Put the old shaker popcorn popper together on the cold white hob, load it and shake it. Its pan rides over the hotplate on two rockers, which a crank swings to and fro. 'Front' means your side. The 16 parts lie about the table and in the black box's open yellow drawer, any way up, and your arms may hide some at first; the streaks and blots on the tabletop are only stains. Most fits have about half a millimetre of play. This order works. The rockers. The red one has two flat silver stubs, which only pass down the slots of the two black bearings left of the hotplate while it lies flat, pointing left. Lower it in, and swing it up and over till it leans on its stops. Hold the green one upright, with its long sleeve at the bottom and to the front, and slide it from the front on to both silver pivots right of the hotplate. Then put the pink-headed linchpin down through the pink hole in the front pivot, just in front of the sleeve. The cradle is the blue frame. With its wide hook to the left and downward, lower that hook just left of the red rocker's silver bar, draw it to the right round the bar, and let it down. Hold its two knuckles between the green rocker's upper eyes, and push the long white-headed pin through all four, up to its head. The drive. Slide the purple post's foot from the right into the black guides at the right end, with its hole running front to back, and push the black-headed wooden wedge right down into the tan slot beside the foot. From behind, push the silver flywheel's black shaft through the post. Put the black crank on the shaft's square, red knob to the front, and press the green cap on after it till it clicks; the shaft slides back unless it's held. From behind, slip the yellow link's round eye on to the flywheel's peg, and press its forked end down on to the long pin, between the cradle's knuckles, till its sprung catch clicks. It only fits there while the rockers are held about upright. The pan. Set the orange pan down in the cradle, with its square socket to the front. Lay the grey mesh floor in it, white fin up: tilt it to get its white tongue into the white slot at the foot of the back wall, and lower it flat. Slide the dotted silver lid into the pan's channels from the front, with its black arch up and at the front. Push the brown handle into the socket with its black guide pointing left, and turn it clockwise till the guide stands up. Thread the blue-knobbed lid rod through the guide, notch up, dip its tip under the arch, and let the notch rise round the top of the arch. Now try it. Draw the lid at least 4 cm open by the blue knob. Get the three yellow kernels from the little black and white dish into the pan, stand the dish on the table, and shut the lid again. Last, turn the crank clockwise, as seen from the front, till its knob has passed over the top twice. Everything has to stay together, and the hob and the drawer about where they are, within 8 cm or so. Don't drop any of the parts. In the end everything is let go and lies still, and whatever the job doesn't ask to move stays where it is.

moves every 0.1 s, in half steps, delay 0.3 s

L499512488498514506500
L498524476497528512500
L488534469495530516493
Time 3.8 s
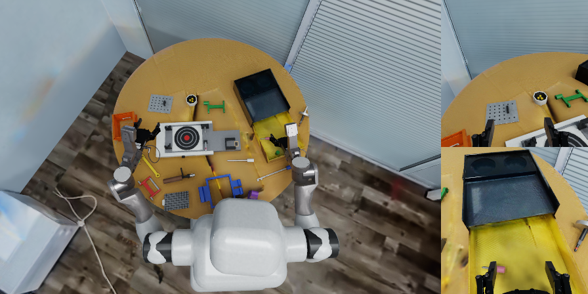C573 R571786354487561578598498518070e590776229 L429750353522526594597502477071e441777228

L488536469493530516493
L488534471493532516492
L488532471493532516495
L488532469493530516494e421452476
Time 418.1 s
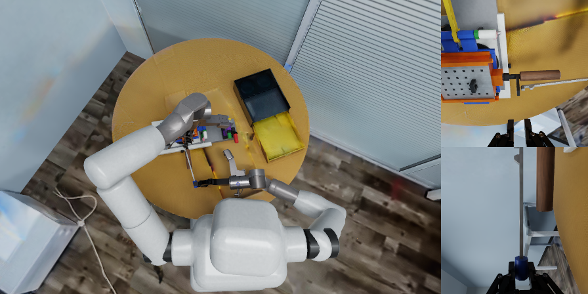C573 R474774291400501491501600500018e611763260 L466752334476597496519500402014e436654279

R504498504502502500490
R504498506
R498498504500504500490
R494498504500506500490
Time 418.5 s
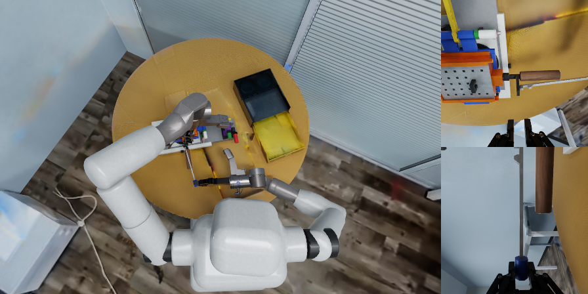C573 R474774292400501491501600500018e611763260 L466752334476597496519500402014e436654279

R490498503500508502490
R490498505500508502490
R490498505500508500490
R489500507500508500490
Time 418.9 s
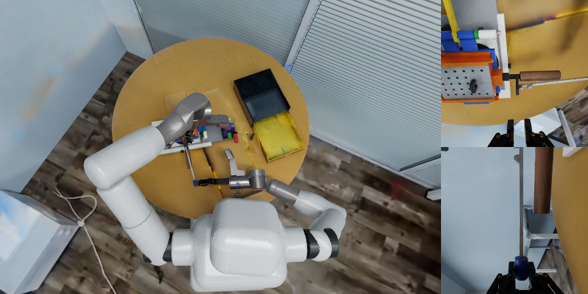C573 R474774292400501493501600500018e611763259 L466752334476597496519500402014e436654279

R489498509500508500490
R487498509500508500490
R487498513500508500490
R487498517500510500490
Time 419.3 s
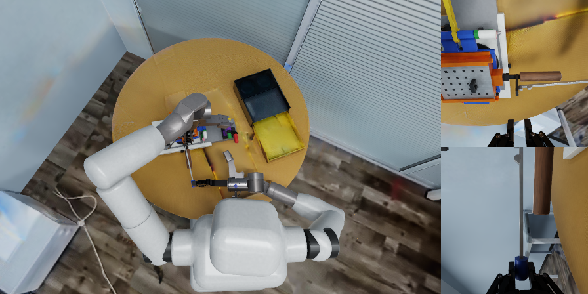C573 R472773291400501497501600500018e610764258 L466752334476597496519500402014e436654279

R491498517500508500490
R497500518500506500490
R501500518
R501502518
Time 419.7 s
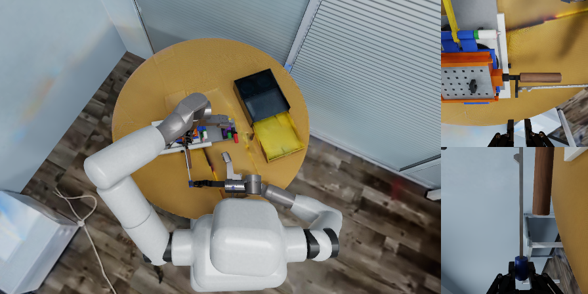C573 R469773291400501501501600500018e608766257 L466752334476597496519500402014e436654279

R503502518
R503502518
R503502518
R503502518
R503502518
R503502518
R503502518
R503502518
R503502518
R503502518
R501502512
R502502506
R502500502500502500490
R504500498
R503500492
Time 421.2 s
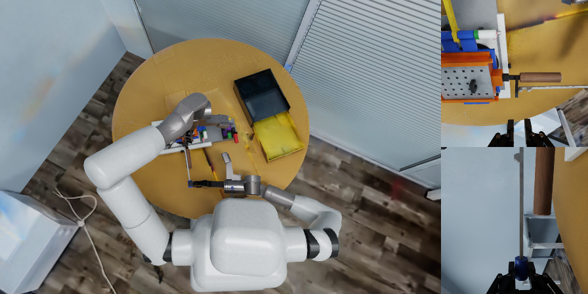C573 R469773291400500501500600500018e608766256 L466752334476597496519500402014e436654279

R501498488500498500490
R501498490
hold
hold
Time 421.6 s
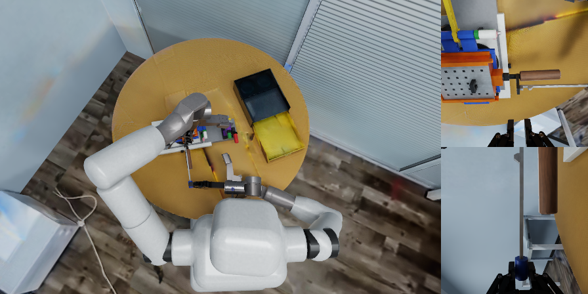C573 R469773291400501502501600500018e609766256 L466752334476597496519500402014e436654279

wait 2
R492498499500506502490
R484498499500514502490
R478498492500516502490
R479496488500514502490
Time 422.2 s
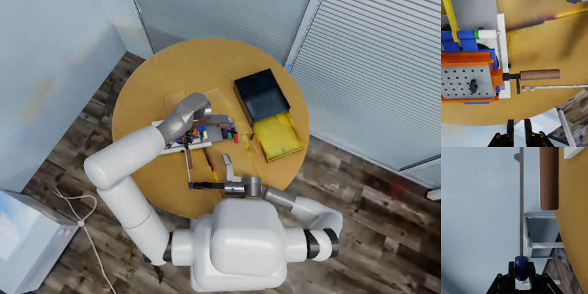C573 R469773290400501502501600500018e608766255 L466752334476597496519500402014e436654279

R486498495500508502490
R492498501
R495500510
R497498512
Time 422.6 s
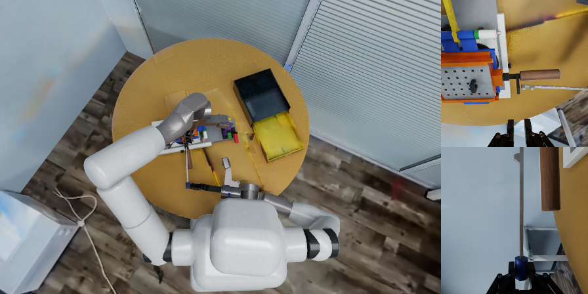C573 R466773290401500512500600501018e607768252 L466752334476597496519500402014e436654279

R495498510
R496498506
R494500502
R494500502
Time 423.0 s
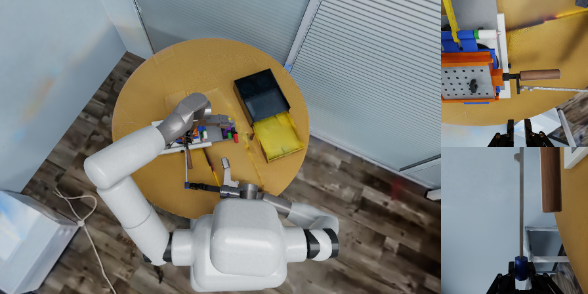C573 R465773290401500513500600500018e605769252 L466752334476597496519500402014e436654279

R496500504
R500502504500498500490
R504502504500496500490
R508500507500496500490
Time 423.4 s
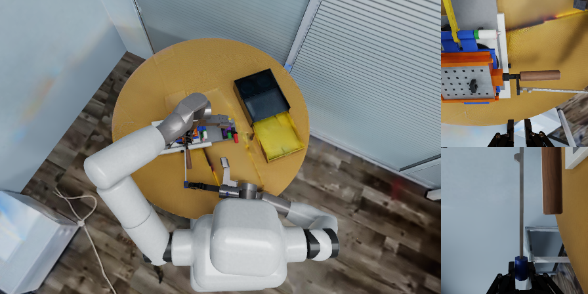C573 R464773290401499513499600500018e605769252 L466752334476597496519500402014e436654279

R509500509500496498490
R509502509500496500490
R509502509500496500490
R510502507500494500490
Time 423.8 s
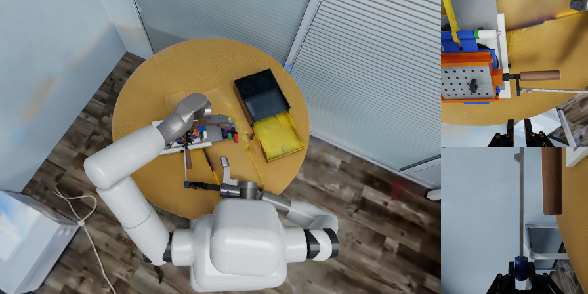C573 R465773290400500510500600500018e605769253 L466752334476597496519500402014e436654279

R511500509
R511502513502496500490
R511502515500494500490
R511502517500494498490
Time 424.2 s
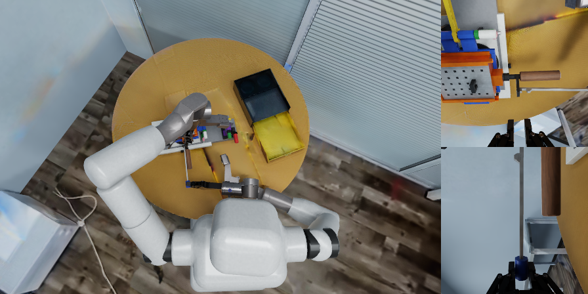C573 R467773291400499505499600500018e606768255 L466752334476597496519500402014e436654279

R509504517
R505506514
R503506514
R503506514
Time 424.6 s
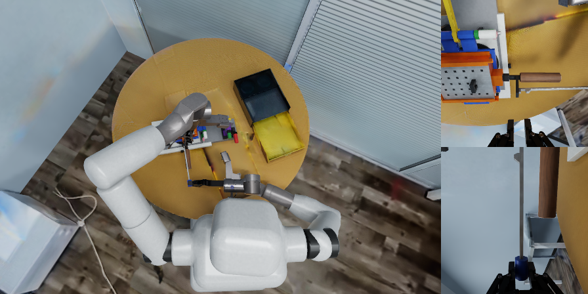C573 R468772292400499500499600500018e607766257 L466752334476597496519500402014e436654279

R503504514
R503504514
R503506514
R503506514
R503506514
R503504514
R503504514
R503504512
R503504512
R503504512
R504504506
R502504500
R502502496500502500490
R501500490
R501498484500498502490
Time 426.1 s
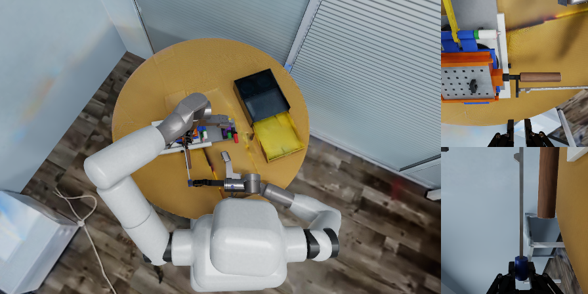C573 R469772292400500500500600500018e608766258 L466752334476597496519500402014e436654279

R499496482
R499498486
R499498490
R498498494
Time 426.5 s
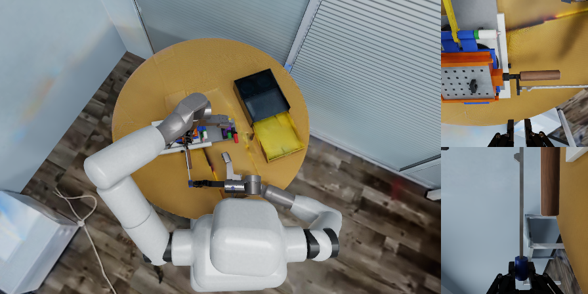C573 R469773291400500501500600500018e608766257 L466752334476597496519500402014e436654279

R498496494
R498498496
R498498496
R498498496
R498498496
R498498496
R498498496
R500498496
R500498496
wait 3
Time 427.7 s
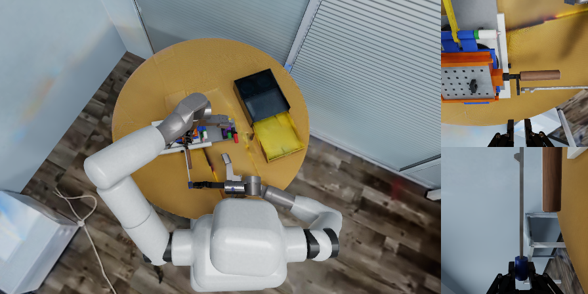C573 R469772290400499500499600500018e608766256 L466752334476597496519500402014e436654279

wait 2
R508502501500494500490
R514502503500490500490
R519506511500490498490
R521506512502488498490
R519504511502490498490
R515504513500494498490
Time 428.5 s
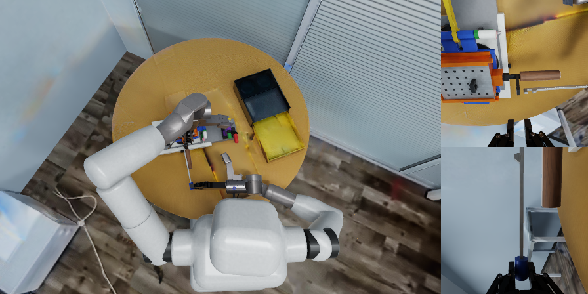C573 R471772289400499495499600499018e609765258 L466752334476597496519500402014e436654279

R507502515
R501502516
R499500514
R499498510
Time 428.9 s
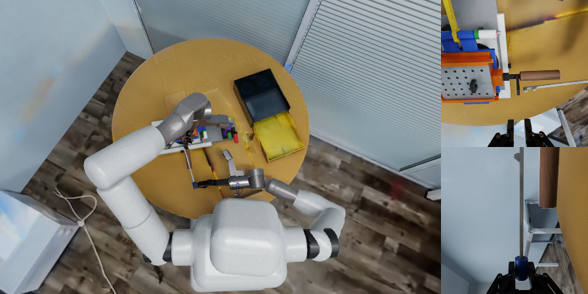C573 R474773289401500488500600500018e610763260 L466752334476597496519500402014e436654279

R501498508
R504498506
R504498506
R504500506
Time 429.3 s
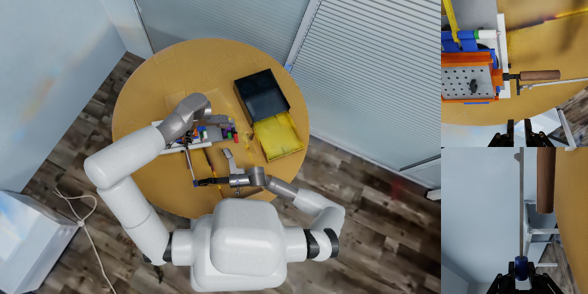C573 R474773292401500488500600500018e610763261 L466752334476597496519500402014e436654279

R498500506502504500490
R494500506502506500490
R490500503500506500490
R488498501500506500490
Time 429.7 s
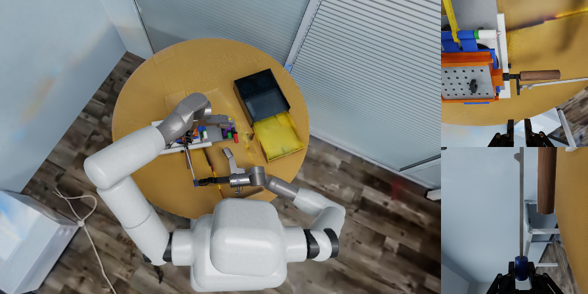C573 R474773292401500489500600500018e610763261 L466752334476597496519500402014e436654279

R488500499500506500490
R488500499500506500490
R488498501500506500490
R486498501500506500490
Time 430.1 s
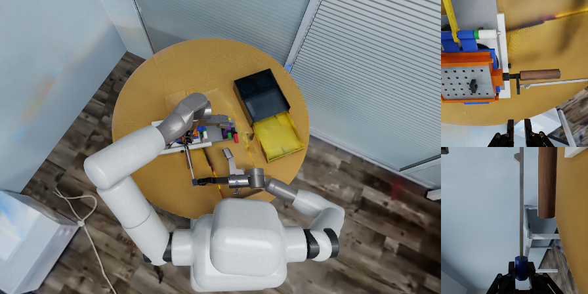C573 R473773293400500493500600500018e610764260 L466752334476597496519500402014e436654279

R486498503500506500490
R484496503500506502490
R488498503
R494498502
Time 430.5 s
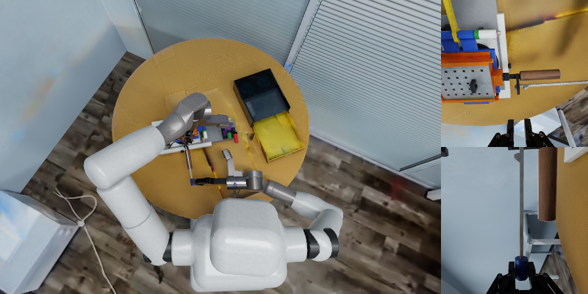C573 R471773293400500497500600500018e609765259 L466752334476597496519500402014e436654279

hold
Re497506492
Re497506492
hold
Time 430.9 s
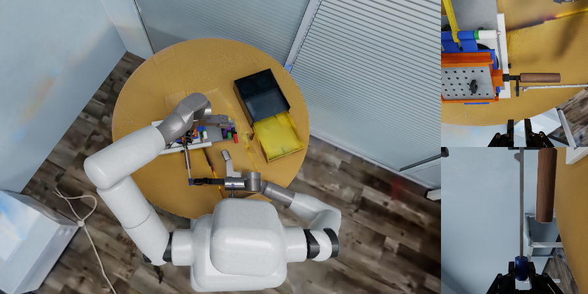C573 R469773293400499499499600500018e607766258 L466752334476597496519500402014e436654279

hold
hold
hold
hold
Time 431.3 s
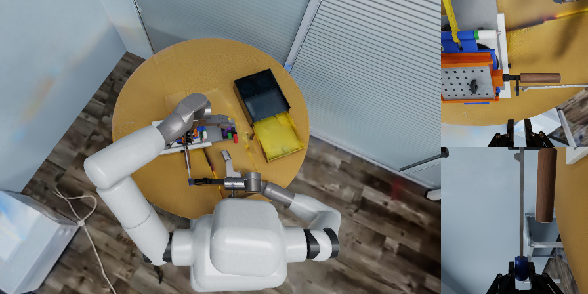C573 R469773293400499499499600500018e607766257 L466752334476597496519500402014e436654279

hold
hold
hold
R497500510
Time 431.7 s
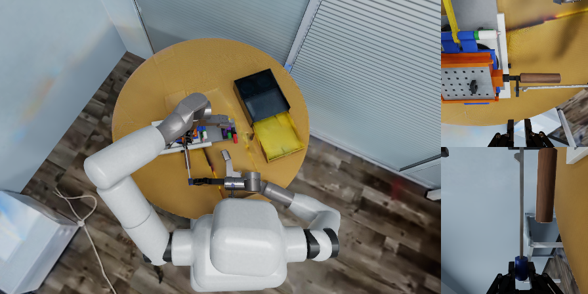C573 R469773293400499499499600500018e607767257 L466752334476597496519500402014e436654279

R497500516
R496500522498502502490
R496500526
R495498516
R495498516
R495496518498500502490
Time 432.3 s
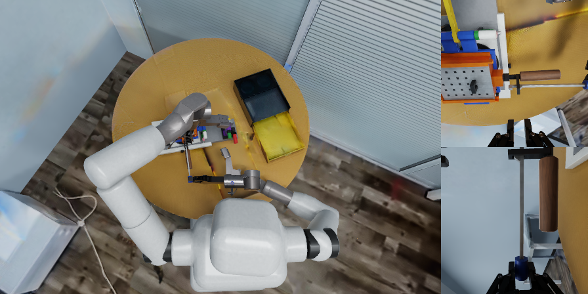C573 R468773296400499500499600500018e606767258 L466752334476597496519500402014e436654279

R495494520
R494494522494502500490
R492494524492502499490
R492494524494502500490
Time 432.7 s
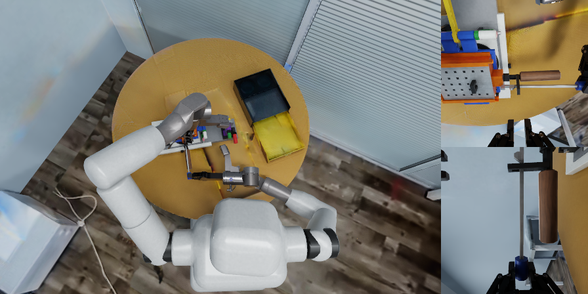C573 R467773300400498500498600499018e604767260 L466752334476597496519500402014e436654279

R492494524494502500490
R494494522494502498490
R495496518
R495496514496500500490
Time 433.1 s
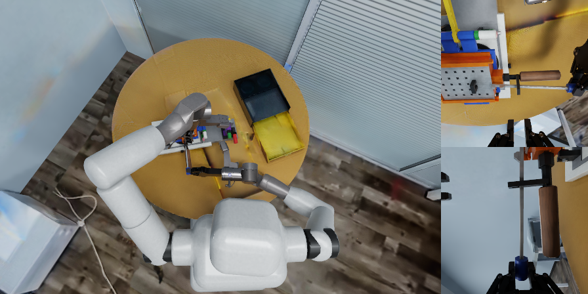C573 R466771305400499502498600494018e601767263 L466752334476597496519500402014e436654279

R495496512
R495496512496502500490
R497496514e490504499
R497496510496500500490
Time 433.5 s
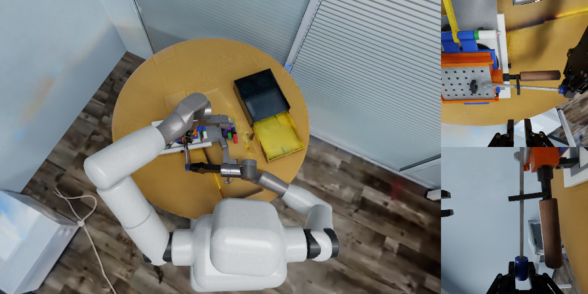C573 R465771309400500503499600491018e600767264 L466752334476597496519500402014e436654279

R498498504
hold
hold
hold
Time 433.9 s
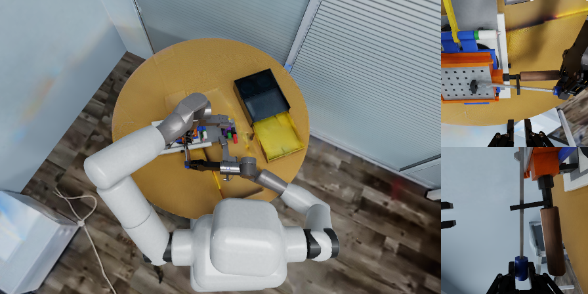C573 R464770312400500504500599488018e598768265 L466752334476597496519500402014e436654279

R500502502502496496490
R499504508502494494490
R499502512502496496490
R499502510
R497502510502498500490
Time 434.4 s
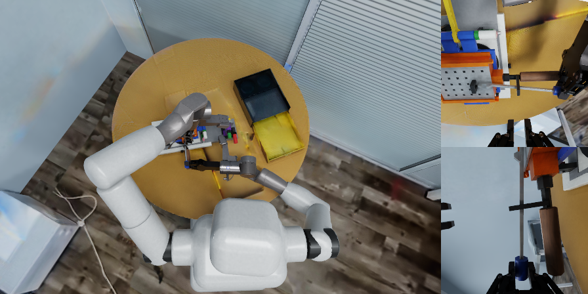C573 R464770312400501503501599488018e598768265 L466752334476597496519500402014e436654279

R497502514
R497502516
R497500514502500502490
R499500508
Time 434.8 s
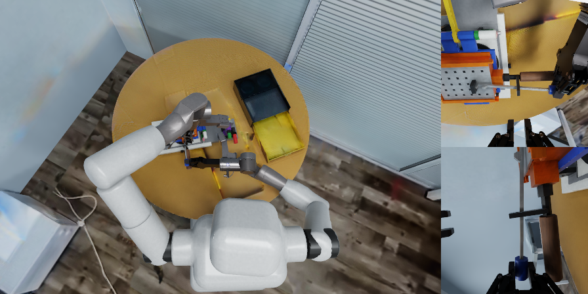C573 R464771314400503501503599489018e597767268 L466752334476597496519500402014e436654279

hold
hold
hold
R502502502504498498490
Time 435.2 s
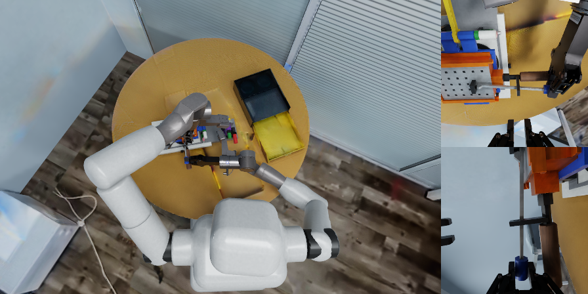C573 R464771316400502501502600490018e596766269 L466752334476597496519500402014e436654279

R502504502508496499490
R502504504508496499490
R500504504
R500502504504498500490
R500502506
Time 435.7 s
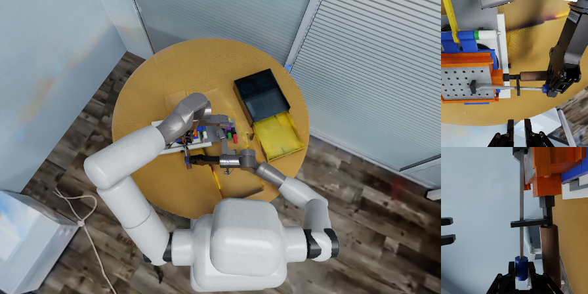C573 R464771317400503499503600494018e595766270 L466752334476597496519500402014e436654279

R500502504504500502490
R500504502508502503490
hold
hold
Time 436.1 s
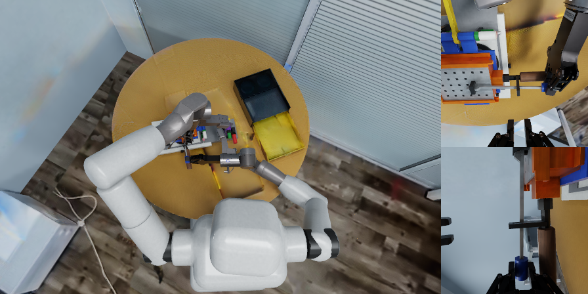C573 R464772317400503498503600497018e595765271 L466752334476597496519500402014e436654279

hold
hold
R500498496
R501496490500500504490
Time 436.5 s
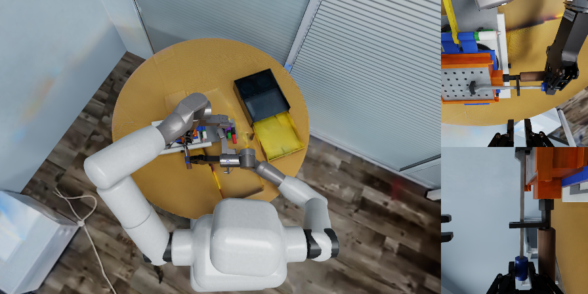C573 R464773317400502498502600499018e595766271 L466752334476597496519500402014e436654279

R503498480
R504500472
R504500468
R504500468
R504500470
